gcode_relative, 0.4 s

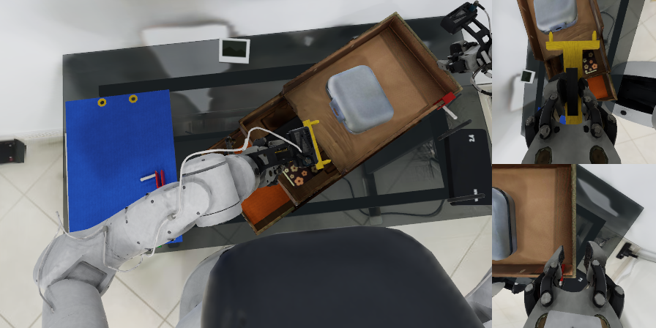R 570 -511 191, 41 23 -88, 48 -88 0, 39. L 356 -64 274, 33 -57 -75, -94 -20 -27, 17. Camera 185 28 1056, 20 -2 -98, -11 -99 0

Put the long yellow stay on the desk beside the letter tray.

T1 G91 G1 X0.0 Y0.0 Z0.0 A0.0 B0.0 C0.0 S40.5
T2 G91 G1 X-54.3 Y-94.6 Z-28.6 A-0.8 B5.0 C2.0 S0.0
